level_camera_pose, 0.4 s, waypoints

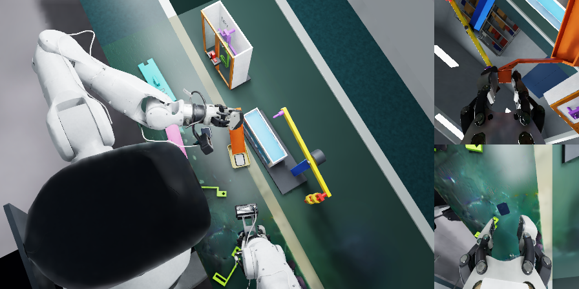R 113 1106 -41, -3 97 25, 99 0 13, 50. L 67 953 319, 98 20 0, -13 66 74, 28. Camera 1213, 0 97 23, 100 0 0
R528777240497597525599500513050 L517738330598520500487566574028

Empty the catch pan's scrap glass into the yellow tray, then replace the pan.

R528777240497597525599500513049 L517737328598520500487565575000
